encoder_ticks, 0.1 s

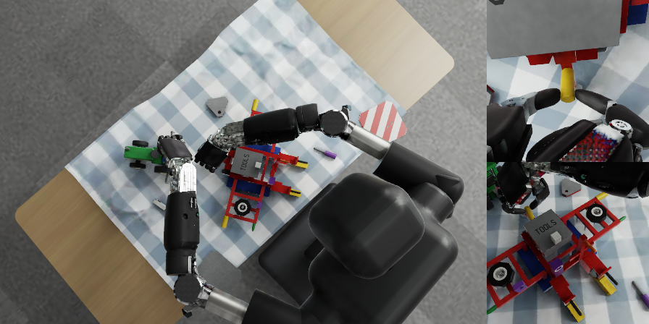R joints -109 -16 91 -39 40 -41 6, 442 84 61, 18 2 -98, -41 91 -6, 13, tips 17 31 143, 0 71 137, -2 40 81, -17 39 79, -33 39 78. L joints -97 45 -77 -63 -40 10 -32, 529 175 118, 28 24 -93, 65 -76 0, 57, tips 8 10 147, 22 91 138, 14 40 79, 28 40 75, 44 41 72. Camera 292 112 1104, 7 -7 -99, -70 -72 0
813,1870,3084,1605,2502,1585,2121,13,17,31,143,0,71,137,-2,40,81,-17,39,79,-33,39,78,944,2558,1173,1329,1594,2157,1684,57,8,10,147,22,91,138,14,40,79,28,40,75,44,41,72

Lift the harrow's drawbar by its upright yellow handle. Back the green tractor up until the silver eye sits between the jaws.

813,1870,3084,1605,2502,1585,2121,0,17,31,143,0,71,137,-2,40,81,-17,39,79,-33,39,78,939,2551,1173,1341,1591,2130,1702,41,8,10,147,22,90,138,14,40,79,28,40,75,44,41,72
